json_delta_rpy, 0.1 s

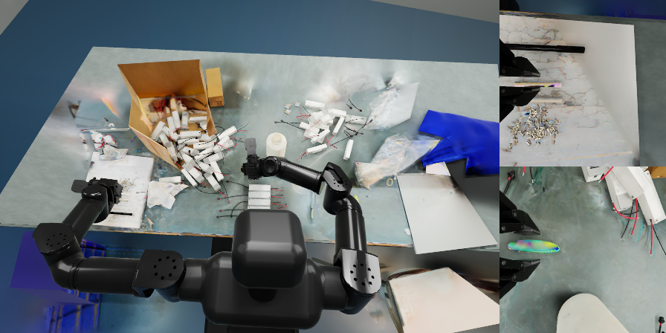R 476 43 41, 30 5 -95, 16 -99 0, 35. L 296 648 58, 0 21 -98, 100 -2 -1, 14. Camera 37 37 1213, 36 1 -93, 5 -100 1

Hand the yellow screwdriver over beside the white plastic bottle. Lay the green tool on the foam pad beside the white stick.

{"right": {"position": {"x": -0.8, "y": -6.8, "z": 4.6}, "rotation": {"roll": -0.1, "pitch": 0.0, "yaw": 1.2}}, "left": {"position": {"x": 1.9, "y": -10.6, "z": 6.6}, "rotation": {"roll": -0.1, "pitch": 0.0, "yaw": -0.2}}}
